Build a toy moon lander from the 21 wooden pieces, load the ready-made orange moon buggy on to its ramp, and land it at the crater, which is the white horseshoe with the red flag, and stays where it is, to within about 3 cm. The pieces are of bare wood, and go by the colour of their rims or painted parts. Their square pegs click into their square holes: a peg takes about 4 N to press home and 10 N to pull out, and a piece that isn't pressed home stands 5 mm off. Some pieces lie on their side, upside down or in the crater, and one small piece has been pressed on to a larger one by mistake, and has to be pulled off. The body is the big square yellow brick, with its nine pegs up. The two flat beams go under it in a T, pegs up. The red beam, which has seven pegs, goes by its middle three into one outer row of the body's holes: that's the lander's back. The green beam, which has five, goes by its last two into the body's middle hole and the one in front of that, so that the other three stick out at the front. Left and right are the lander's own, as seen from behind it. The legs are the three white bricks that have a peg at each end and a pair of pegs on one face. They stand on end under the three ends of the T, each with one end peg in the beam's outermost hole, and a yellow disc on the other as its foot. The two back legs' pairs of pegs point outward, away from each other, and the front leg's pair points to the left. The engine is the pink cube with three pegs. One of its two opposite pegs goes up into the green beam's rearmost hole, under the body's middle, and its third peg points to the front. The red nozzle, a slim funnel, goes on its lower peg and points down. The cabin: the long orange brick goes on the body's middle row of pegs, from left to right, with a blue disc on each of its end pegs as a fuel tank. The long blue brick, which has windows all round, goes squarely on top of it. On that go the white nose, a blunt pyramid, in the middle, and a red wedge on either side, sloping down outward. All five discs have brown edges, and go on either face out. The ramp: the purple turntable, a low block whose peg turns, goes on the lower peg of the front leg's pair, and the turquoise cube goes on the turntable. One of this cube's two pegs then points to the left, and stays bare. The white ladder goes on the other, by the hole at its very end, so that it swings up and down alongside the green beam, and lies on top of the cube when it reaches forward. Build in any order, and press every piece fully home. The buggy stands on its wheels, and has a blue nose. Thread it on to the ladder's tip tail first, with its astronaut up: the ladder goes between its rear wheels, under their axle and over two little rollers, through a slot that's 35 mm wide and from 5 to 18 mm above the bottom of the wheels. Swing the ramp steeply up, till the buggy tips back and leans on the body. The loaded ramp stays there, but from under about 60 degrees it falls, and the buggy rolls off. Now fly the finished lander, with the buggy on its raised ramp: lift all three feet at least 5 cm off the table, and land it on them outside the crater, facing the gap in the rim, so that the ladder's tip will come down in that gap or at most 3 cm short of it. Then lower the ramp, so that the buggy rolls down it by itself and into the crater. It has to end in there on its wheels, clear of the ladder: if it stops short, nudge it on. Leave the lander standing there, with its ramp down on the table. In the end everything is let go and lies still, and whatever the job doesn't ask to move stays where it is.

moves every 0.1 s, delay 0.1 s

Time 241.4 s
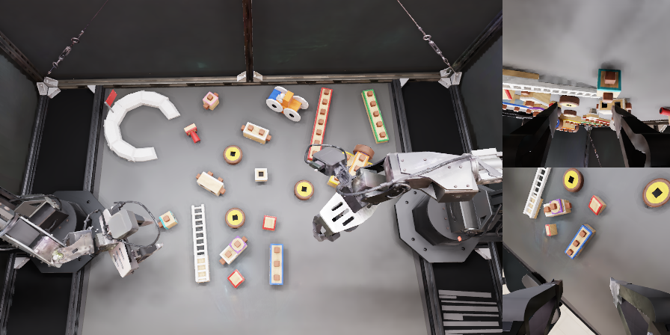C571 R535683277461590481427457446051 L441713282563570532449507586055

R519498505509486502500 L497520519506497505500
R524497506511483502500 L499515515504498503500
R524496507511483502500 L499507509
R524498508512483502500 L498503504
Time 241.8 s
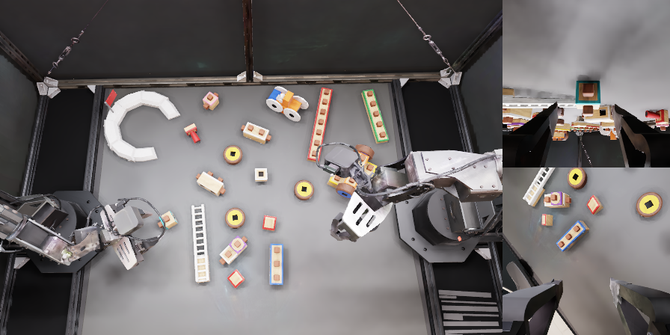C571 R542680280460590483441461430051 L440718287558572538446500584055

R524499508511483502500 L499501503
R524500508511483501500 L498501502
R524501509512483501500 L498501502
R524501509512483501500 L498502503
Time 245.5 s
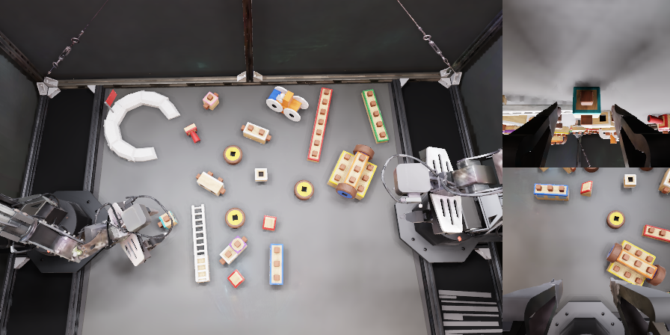C571 R569677292457590496504497400051 L443722289558572539445499584055

R499501501 L505503502
L507503502
L507504503
L507504503
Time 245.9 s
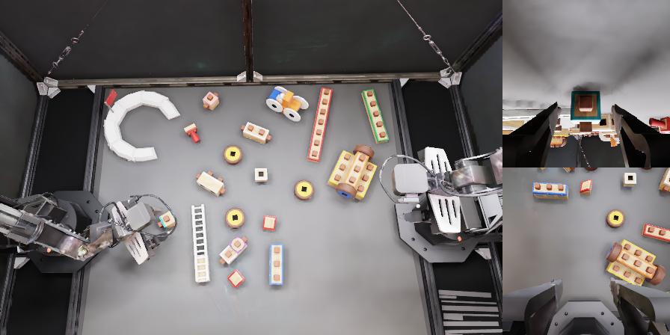C571 R569677292458591496504498400051 L444724291558572539445499584055

L506502502
L504500500
L503499499
L502499500
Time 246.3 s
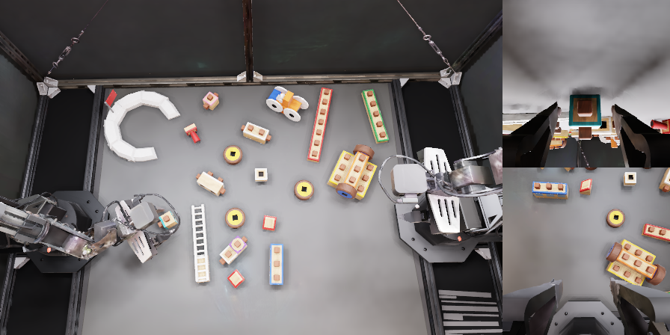C571 R569678292458591496504498400051 L445725291558572539446499584055

L501498501
L502498499
L503498499
L502498499
L502498500
L502497500
L502497500
L501498500
L502498500
L501498499
L502498499500500498460
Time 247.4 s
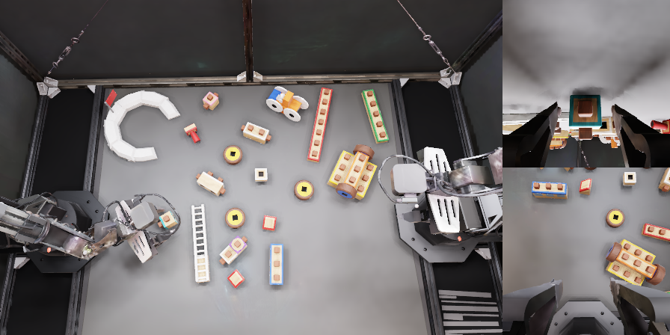C571 R569678292458591496504498400051 L446725291558572539446499584055

L501498500500500498460
L502497499500501498460
L502498499500501499470
L500499500500500500470
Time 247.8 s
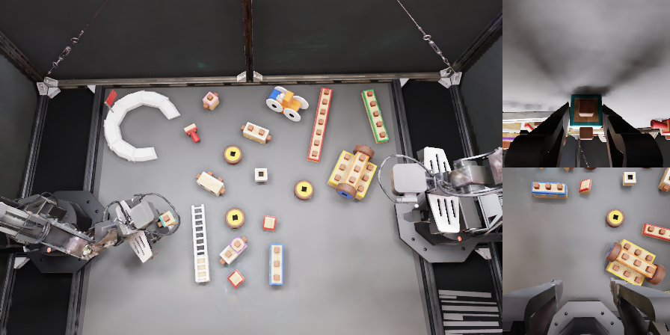C571 R569678293458591496504498400051 L446725291558571539445499584031

L500499499500500500470
hold
L502497499
L502497499
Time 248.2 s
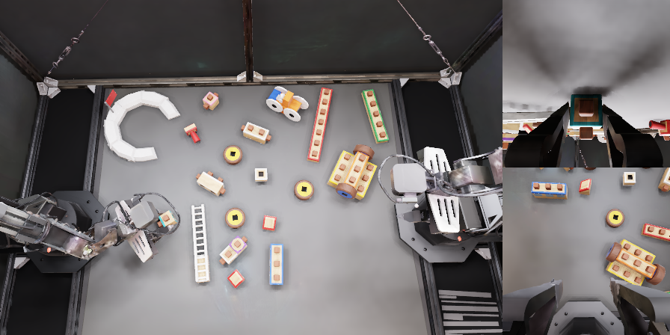C571 R569678293458591496504498400051 L446725292558572539444499583031

L501498499
L502497499
L501498499
L502498498
L501498498
L502498499
L502498499
L502498499
L501498498
L502497498
L502498498
L501498498
L501498499
L501498499
L502492499500501498490
L502486500500500497490
L508483495499503497490
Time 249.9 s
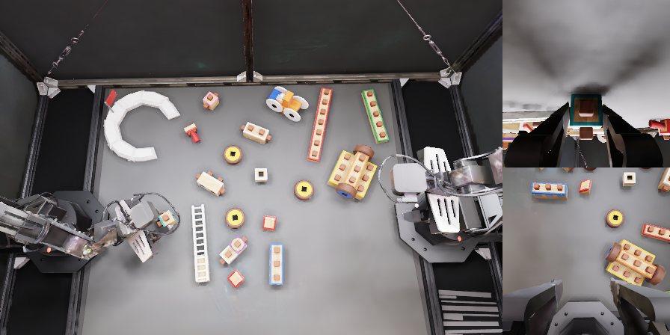C571 R569677293458591496504498400051 L446724292558571539444499583031

L513483489499506497490
L519483481499511496490
L524483475499515495490
L527485469501519496490
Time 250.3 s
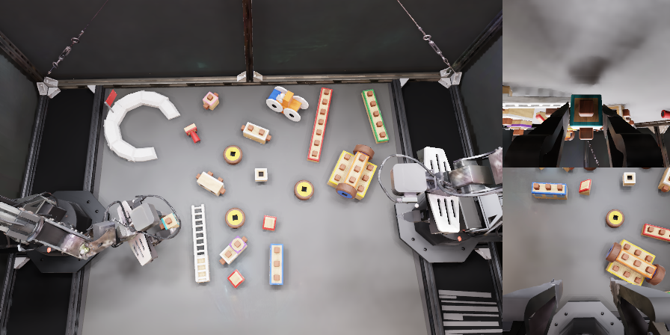C571 R569677293458591496504498400051 L450720288563570534451501587031

L527486467502521496490
L526485464502522496490
L524485462502523496490
L517487473502516496490
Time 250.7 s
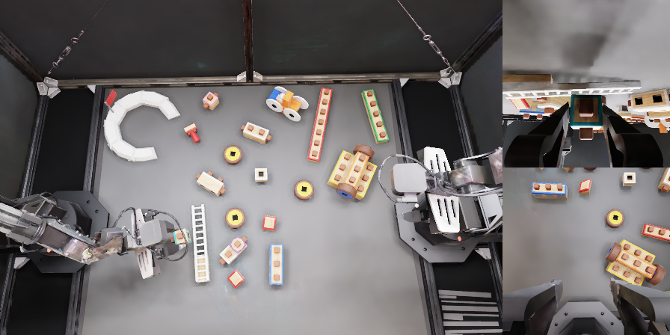C571 R569677293458591496504498400051 L458716278572567520473501596031

L516487473503516496490
L517485470503519496490
L518483464504522496490
L518480464504523495490
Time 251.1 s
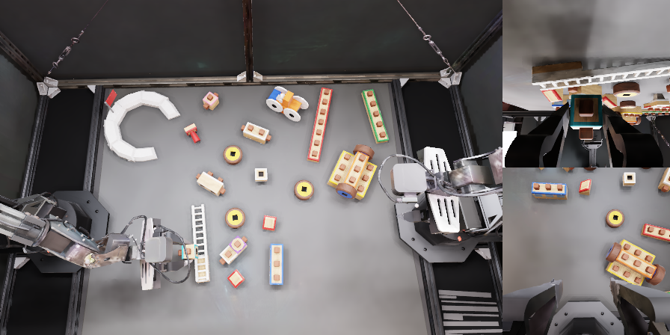C571 R569677293458591496504498400051 L463713270576565509489499599031

L515482465505522495490
L514482466506522495490
L512482468507522495490
L510482468507522495490
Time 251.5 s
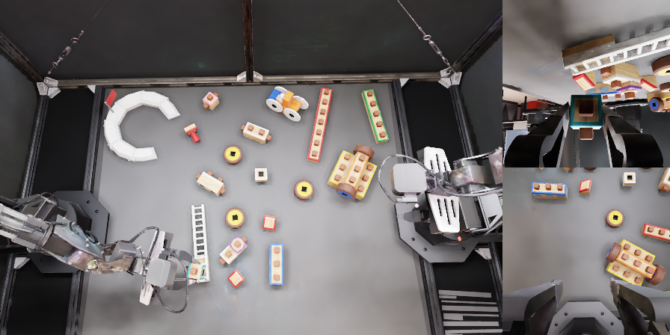C571 R569677293458591496504498400051 L469708257578562491518492598031

L509482470508522495490
L508483471508521495490
L506484474509520496490
L505485476510520496490
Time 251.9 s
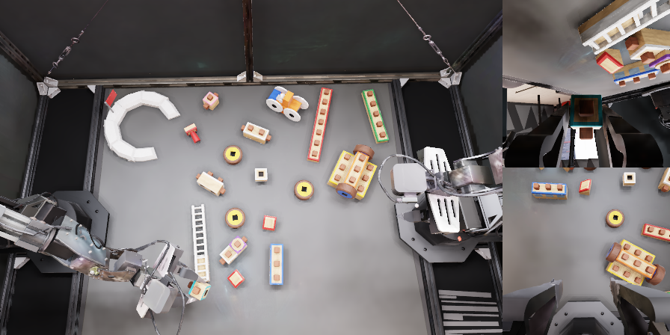C571 R569677293458591496504498400051 L471704248576561477541482589031

L505485477510520495490
L504486479510519495490
L504487481511519495490
L504487483512519495490
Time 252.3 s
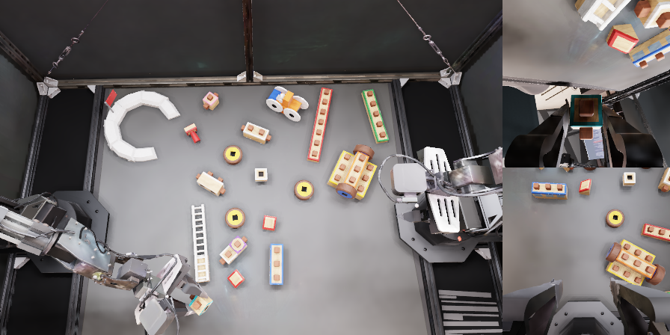C571 R569677293458591496504498400051 L473702241571563468560470574031

L503488486512518496490
L502490488513517497490
L503492491514516497490
L502495495515515497490
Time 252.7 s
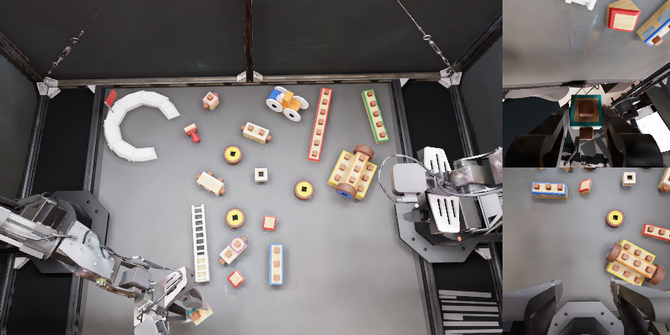C571 R569677293458591496504498400051 L473701236565567464573459554031

L502499497515515497490
L502501499515515498490
L502502502515514499490
L502504504516513499490
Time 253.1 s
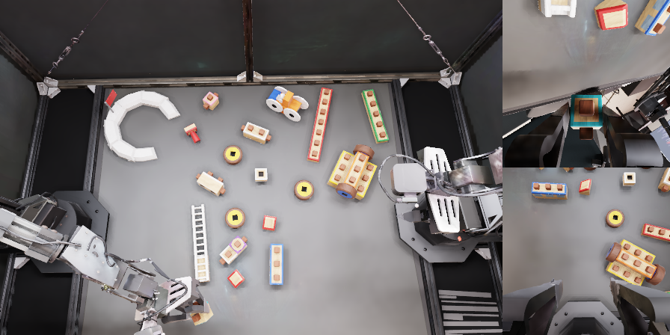C571 R569677293458591496504498400051 L472703236558574466581450531031

L504504507517512499490
L503504507517513499490
L504502510517512499490
L505503511518512500490
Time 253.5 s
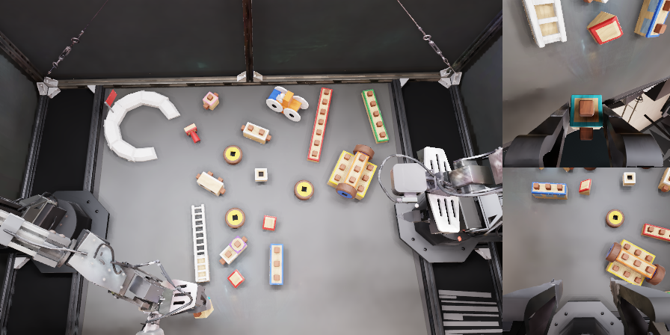C571 R569677293458591496504498400051 L472708239552582474585448507031

L506501513518511499490
L507500514518511499490
L508499516518511499490
L510498518518510499490
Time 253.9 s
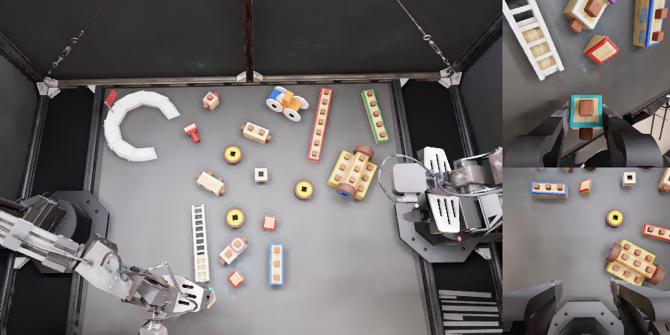C571 R569677293458591496504498400051 L473711244547587487586451484031

L512495518518510498490
L511495520519509499490
L513492521520509498490
L514491521520509498490
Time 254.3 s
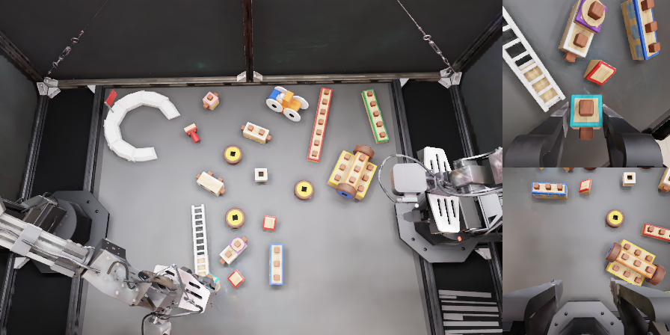C571 R569677293458591496504498400051 L475713250545589500584458466031

L515489522520509498490
L517486522520508497490
L518484521520507497490
L518482522520507497490
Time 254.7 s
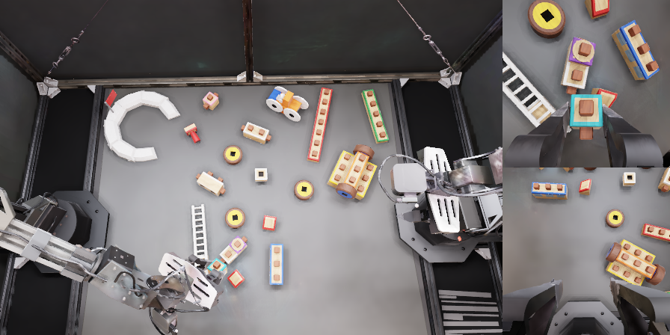C571 R569677293458591496504498400051 L479712260545587520579471447031

L519479521520507496490
L520478521520507496490
L513483513513504496490
L514481514513503496490
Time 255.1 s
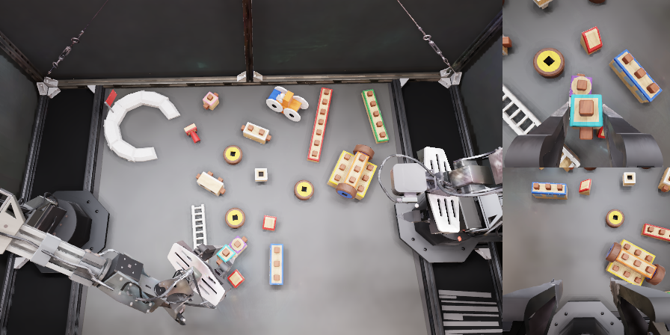C571 R569677293458591496504498400051 L484709267548580536575485435031

L516478516516504496490
L514485512514504497490
L509492507508502497490
L504497504504501497490
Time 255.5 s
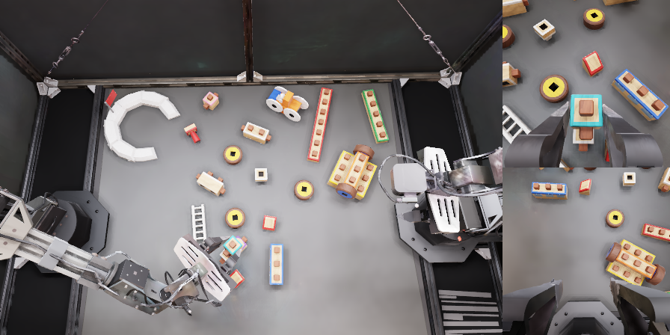C571 R569677293458591496504498400051 L488707272551573546572495430031

L503499502503501498490
L502500503503501498490
L501502503503501498490
L500500503
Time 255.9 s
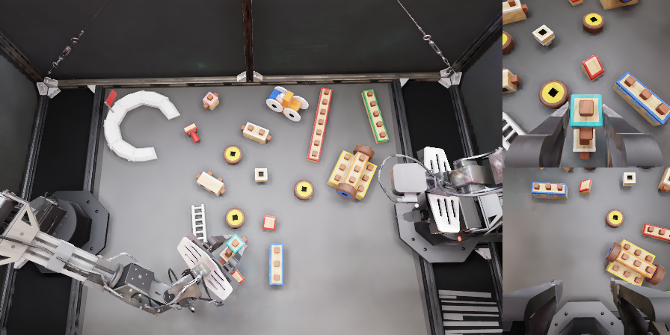C571 R569677293458591496504498400051 L489708273552570549571497429031

L500497501
L499494501
L499494501
L499494501
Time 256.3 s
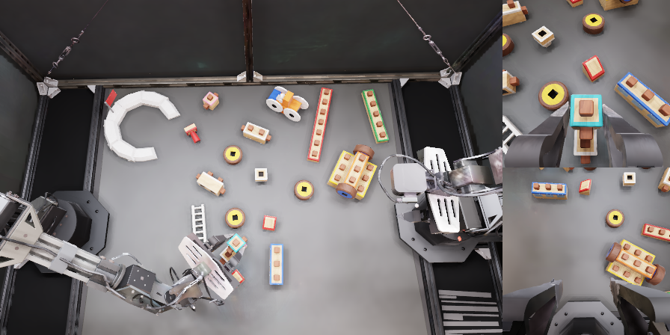C571 R569677293458591496504498400051 L489709274552569550570498429031

L499494501
L499494500
L499494500
L499494501
L499495501
L499493501
L499494500
L499495501
L499495501
L499495501
L499494501
L501494501499499498490
L501495501
L502496502
L502496502499498498490
L502494502
L502493502
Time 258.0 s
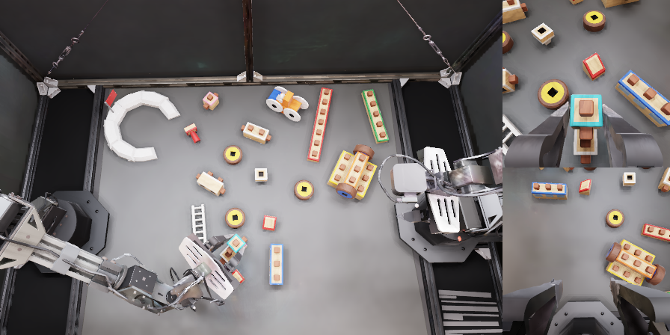C571 R569677293458591496504498400051 L489711274551570550571498429031

L503491501499499497490
L503491501
L503491502
L503490501
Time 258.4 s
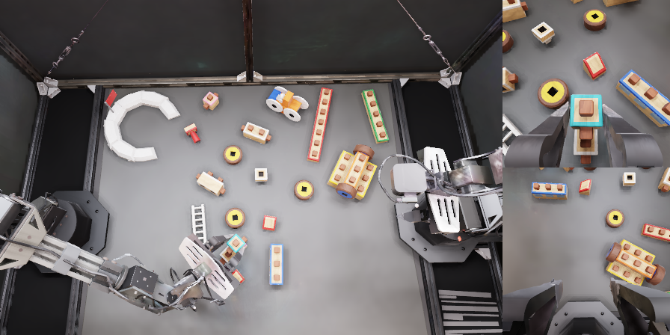C571 R569677293458591496504498400051 L489711274551570550571498430031

L503490501
L502492501
L502493501
L501494501
L502494500
